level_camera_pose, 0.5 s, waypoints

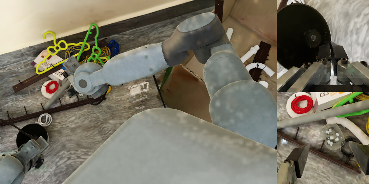R -237 1098 450, -31 91 27, 73 4 68, 65. L -352 1104 209, 1 92 39, 74 26 -62, 3. Camera 1202, 0 93 37, 100 0 0
R441775362469591527573504568065 L412776302501592539574526438003

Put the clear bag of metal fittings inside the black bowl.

R440776363470591527567500574068 L409776299502593536576523439000
